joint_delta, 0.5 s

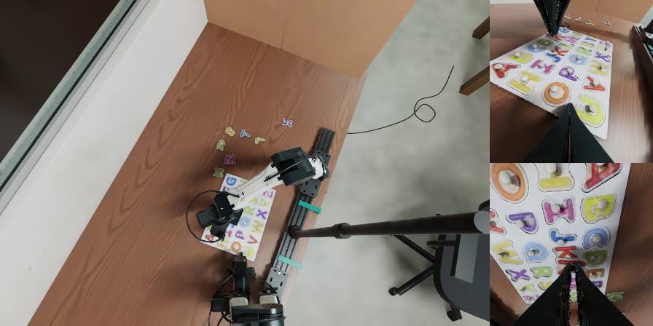R joints 49 120 87 -55 0 -41, 263 42 55, 2 4 -100, 100 0 2, 8. L joints 26 94 9 -12 62 89, 155 165 19, 34 -81 -47, -89 -44 13, 0. Camera 166 119 1115, 11 -27 -96, -92 -39 0

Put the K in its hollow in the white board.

R517538520487506419492 L498501499504430491500
